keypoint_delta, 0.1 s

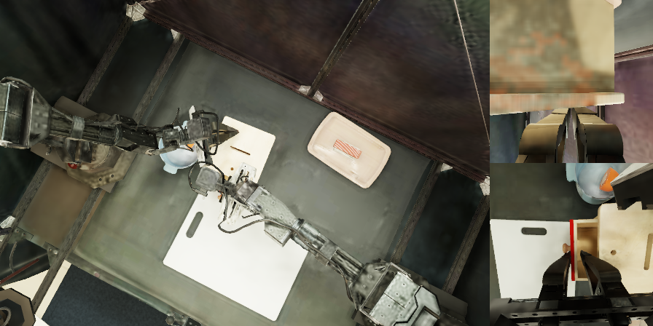R -47 888 11, -37 93 10, 38 6 92, 20. L -26 860 166, 91 37 19, -21 1 98, 0. Camera 982, 0 100 10, 100 0 0

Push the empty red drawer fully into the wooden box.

R510467487497499512497499503 L495507500496508500496508500
